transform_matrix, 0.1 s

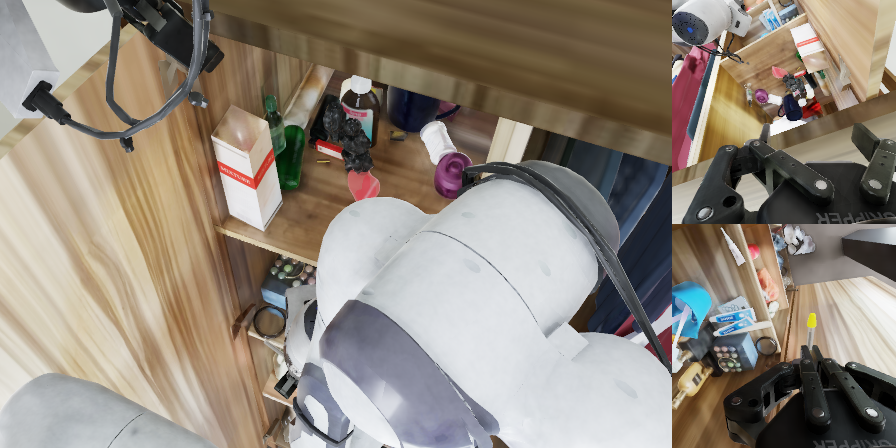R 275 149 -150, 21 20 -96, -91 41 -11, 6. L 315 240 468, 49 -20 -85, 56 82 14, 88. Camera -105 6 835, 56 13 -82, 22 -98 0
right matrix: -0.366 -0.908 0.205 0.275 -0.892 0.405 0.201 0.149 -0.265 -0.110 -0.958 -0.150; gripper: 0.006
left matrix: -0.666 0.562 0.490 0.315 0.545 0.816 -0.196 0.240 -0.510 0.137 -0.850 0.468; gripper: 0.088

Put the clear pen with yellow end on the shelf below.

right matrix: -0.318 -0.925 0.209 0.293 -0.916 0.357 0.182 0.143 -0.243 -0.134 -0.961 -0.197; gripper: 0.000
left matrix: -0.666 0.562 0.490 0.315 0.545 0.816 -0.196 0.240 -0.509 0.136 -0.850 0.468
